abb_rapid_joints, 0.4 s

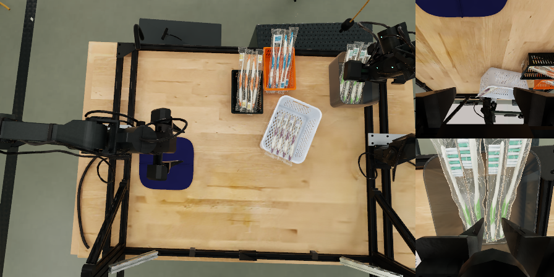R joints -68 88 53 -48 3 24, 259 -365 74, 15 -1 -99, -4 -100 0, 26. L joints -1 39 37 -44 -1 -1, -5 233 190, -1 -70 -71, 100 -1 -1, 79. Camera -48 154 873, 10 0 -100, 3 -100 0
T_ROB_R: MoveAbsJ [-67.6,88.3,53.4,-47.8,3.1,24.4], vmax, fine, tool0;
T_ROB_R: g_MoveTo 26.3;
T_ROB_L: MoveAbsJ [-1.4,38.7,37.3,-44.0,-1.0,-1.2], vmax, fine, tool0;
T_ROB_L: g_MoveTo 79.0;

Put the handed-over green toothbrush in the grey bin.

T_ROB_R: MoveAbsJ [-65.0,79.1,60.3,-60.7,0.7,21.4], vmax, fine, tool0;
T_ROB_R: g_MoveTo 40.2;
T_ROB_L: g_MoveTo 79.4;
